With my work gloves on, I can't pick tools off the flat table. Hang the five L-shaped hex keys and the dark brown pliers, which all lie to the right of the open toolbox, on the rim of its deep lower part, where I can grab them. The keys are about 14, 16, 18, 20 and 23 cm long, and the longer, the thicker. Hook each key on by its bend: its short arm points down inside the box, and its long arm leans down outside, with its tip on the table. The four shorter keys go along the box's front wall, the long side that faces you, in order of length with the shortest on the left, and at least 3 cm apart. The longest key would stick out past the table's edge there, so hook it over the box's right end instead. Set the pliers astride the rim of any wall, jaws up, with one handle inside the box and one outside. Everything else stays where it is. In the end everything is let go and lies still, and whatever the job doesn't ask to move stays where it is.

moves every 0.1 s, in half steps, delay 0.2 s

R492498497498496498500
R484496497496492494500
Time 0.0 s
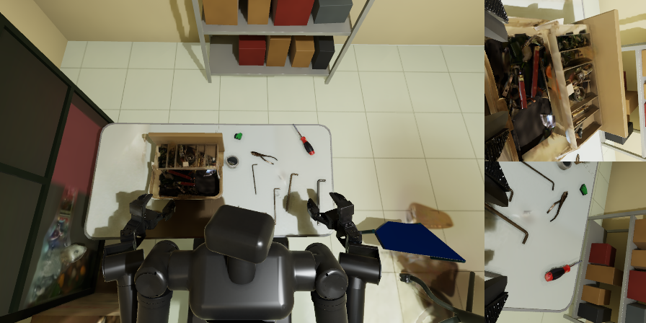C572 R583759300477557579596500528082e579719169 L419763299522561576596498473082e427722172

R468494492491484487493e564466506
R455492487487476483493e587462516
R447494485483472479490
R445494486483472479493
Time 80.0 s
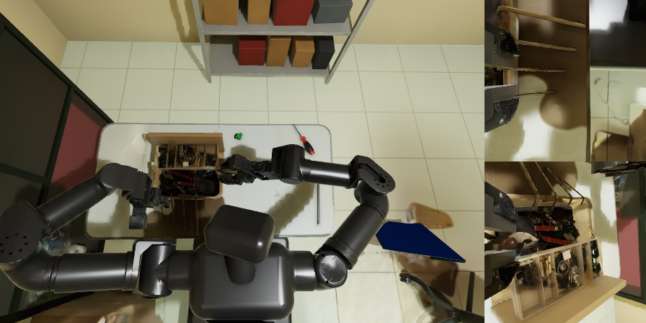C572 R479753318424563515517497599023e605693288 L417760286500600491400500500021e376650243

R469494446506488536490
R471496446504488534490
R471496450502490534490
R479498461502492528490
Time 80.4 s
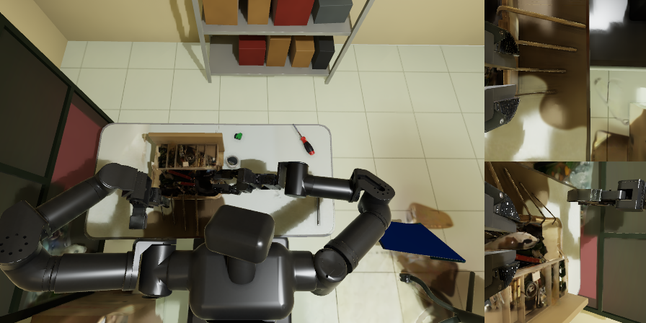C572 R471750308409540510508495600023e610703281 L417760286500600491400500500021e376650243

R484502469503494520490
R483498477503494518490
R485498479501496516490
R489500483499496512490
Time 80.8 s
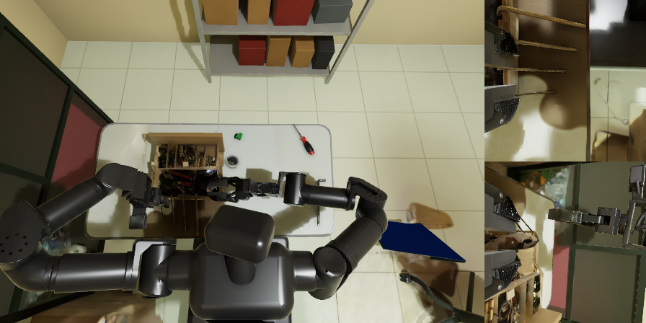C572 R467748300403522505504492600023e610711277 L417760286500600491400500500021e376650243

R491500485501496510490
R493498490501498508490
R495500490499498508490
R496498494
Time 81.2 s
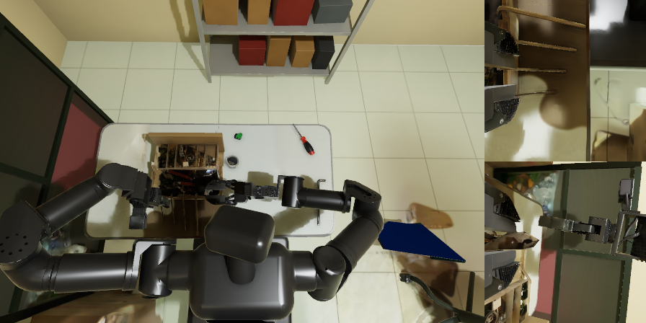C572 R465748297401514503501492600023e609715275 L417760286500600491400500500021e376650243

R496500494500498504490
R495498492502498506490
R493498491501498508490
R494500494
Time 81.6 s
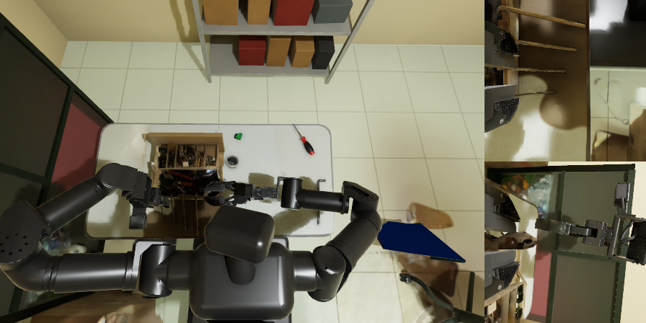C572 R464748296400510502501491600023e608716275 L417760286500600491400500500021e376650243

hold
hold
hold
hold
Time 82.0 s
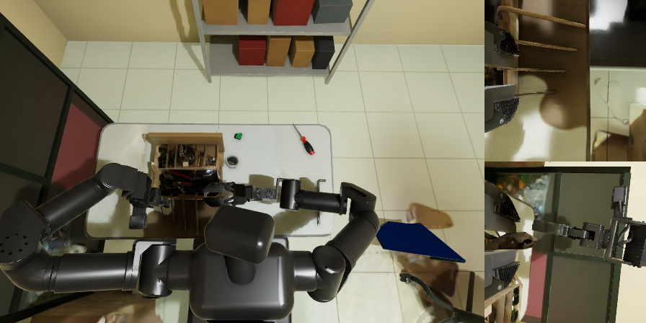C572 R463748295400507501500491600023e607718275 L417760286500600491400500500021e376650243

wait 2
R500506500
R500514502
R500530502
R502544504
R502554504
R502556506
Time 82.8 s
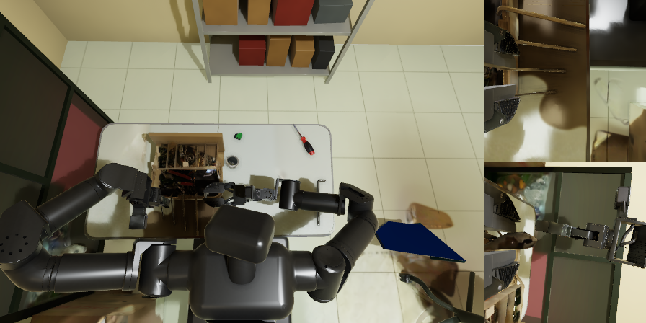C572 R463751295400506501500490600023e605720274 L417760286500600491400500500021e376650243

R502556506
R501556508
R502552506
R502546504
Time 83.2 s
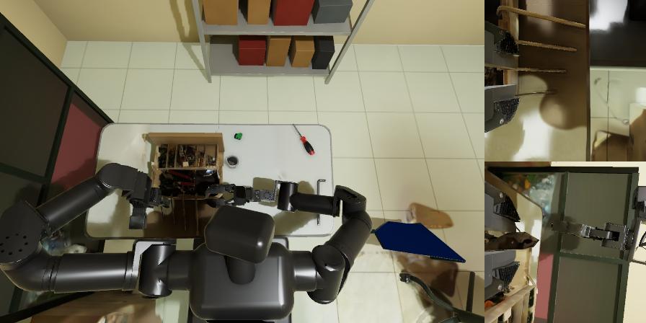C572 R463762296400506501500491600023e602725274 L417760286500600491400500500021e376650243

R500532504
R500524504
R500512502
R502508502
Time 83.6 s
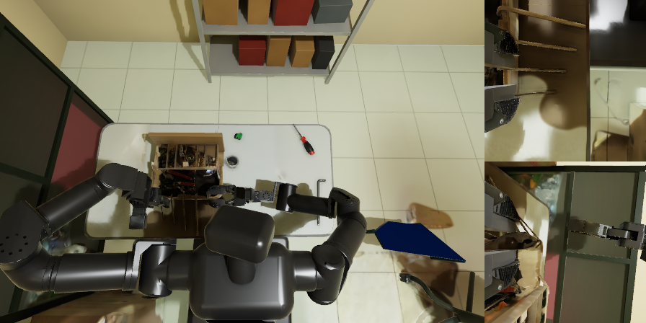C572 R463770297400507501500491600023e599728273 L417760286500600491400500500021e376650243

R500502500500500500520
R500502500500500500520
R500500500500500500517
R500502500500500498508
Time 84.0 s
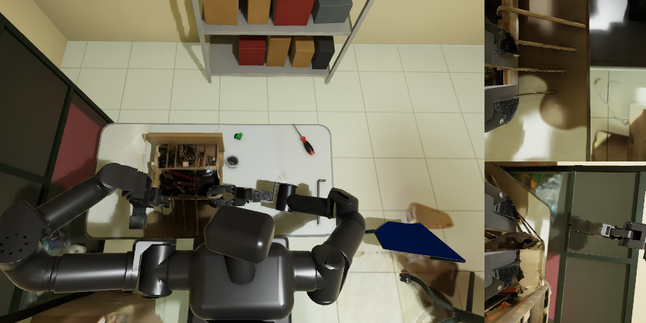C572 R463771297400507501500491600029e598729273 L417760286500600491400500500021e376650243

hold
hold
hold
hold
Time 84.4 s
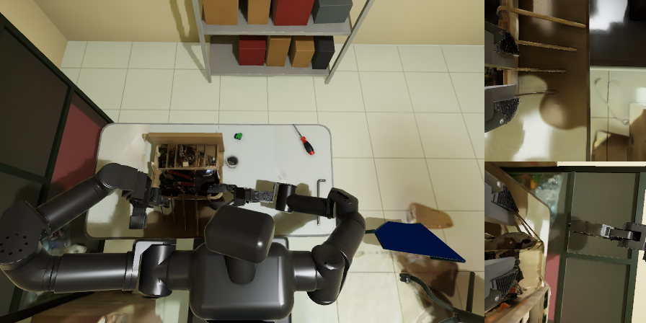C572 R463771297400507501500491600041e598729273 L417760286500600491400500500021e376650243

R516500501
R530498500
R550496499498502500500
R564490498498502500500
R562492498498504498500
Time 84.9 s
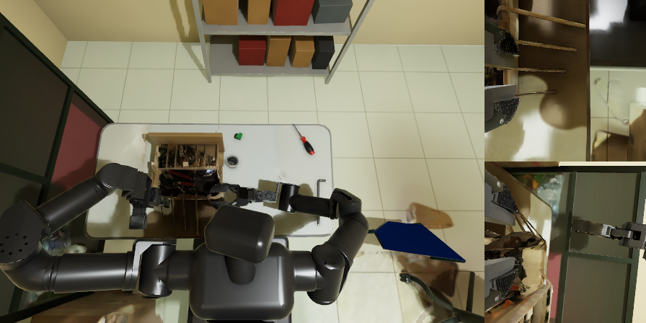C572 R468771297400507501501491600041e601727271 L417760286500600491400500500021e376650243

R562488498494506496500
R566484496488510493500
R570484499489510491500
R544486495492506493500
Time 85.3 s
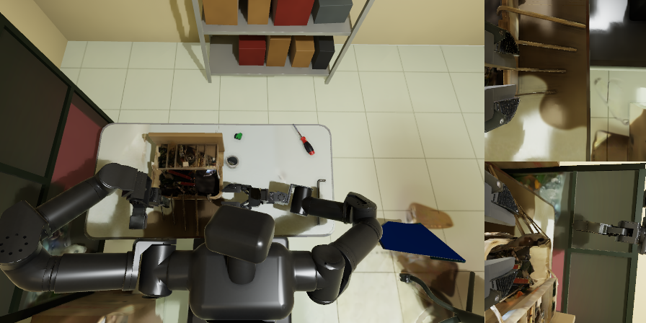C572 R481769297401510505504494600041e611721266 L417760286500600491400500500021e376650243

R544490497492508493500
R558490496489512491500
R572492499487514489500
R546490497490510493500
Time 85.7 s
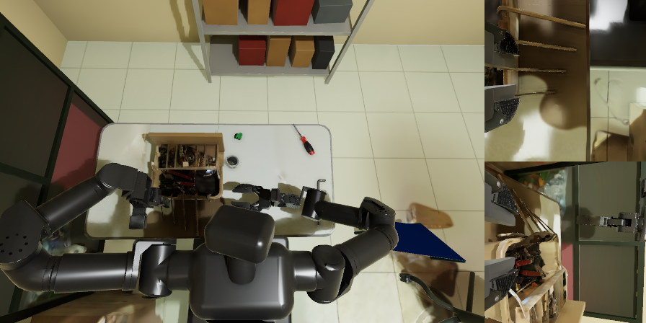C572 R493767297402517511511501599041e620712260 L417760286500600491400500500021e376650243

R546492497490510493500
R560494496489512491500
R572496497487514489500
R540496497490508493500
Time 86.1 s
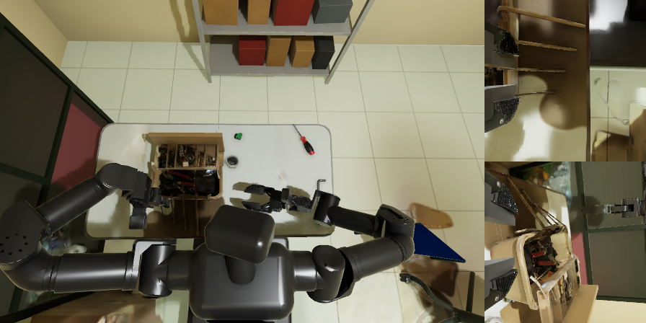C572 R505766297405524518520508598041e627703252 L417760286500600491400500500021e376650243

R540498497490508493500
R558500496487514489500
R568502498487516487500
R564500496487514489500
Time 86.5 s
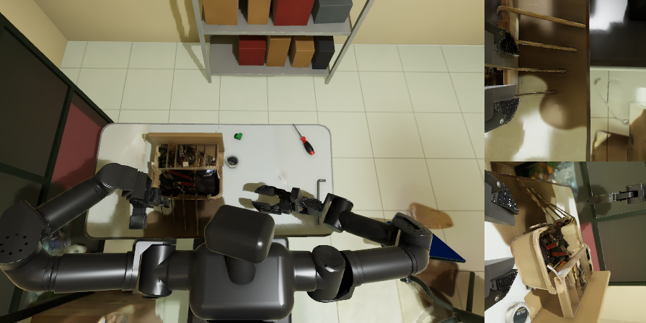C572 R517766296408532523529514595041e631694243 L417760286500600491400500500021e376650243

R568504498485516489500
R560506500487514489500
R560506500487514489500
R566508500485516487500
